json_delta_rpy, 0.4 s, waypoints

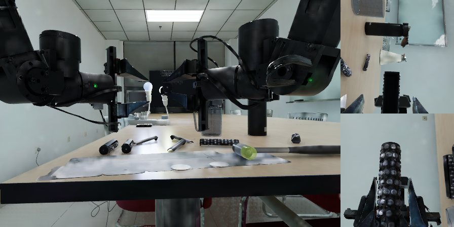R 410 -2 141, 56 83 0, -1 1 -100, 20. L 446 55 140, 68 -73 0, 1 1 100, 44. Camera -46 -13 97, 100 2 -2, 2 -100 -1

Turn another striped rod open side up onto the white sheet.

{"right": {"position": {"x": -0.2, "y": 0.3, "z": 0.2}, "grip": 0.00}, "left": {"position": {"x": -0.8, "y": -41.4, "z": 1.8}, "rotation": {"roll": -0.4, "pitch": -0.6, "yaw": -0.3}, "grip": 0.44}}
